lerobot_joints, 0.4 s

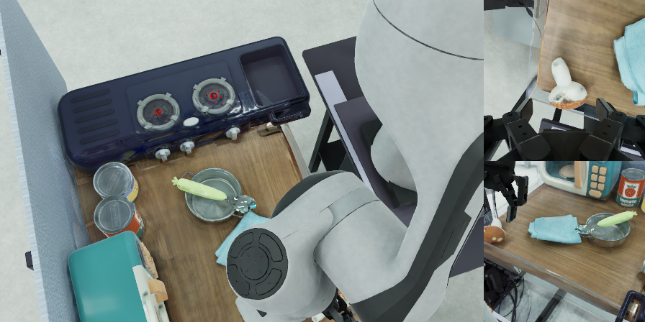R joints -31 7 60 -158 13 143 -43, 244 193 69, -38 6 -92, 25 -96 -16, 78. Camera 411 267 847, -12 -39 -91, -95 30 0
{"j1.pos": -30.6, "j2.pos": 6.8, "j3.pos": 59.9, "j4.pos": -158.1, "j5.pos": 13.3, "j6.pos": 142.8, "j7.pos": -43.0, "grip.pos": 92}

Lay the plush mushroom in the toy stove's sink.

{"j1.pos": -22.4, "j2.pos": 12.6, "j3.pos": 52.0, "j4.pos": -161.3, "j5.pos": -1.0, "j6.pos": 152.8, "j7.pos": -29.1, "grip.pos": 92}
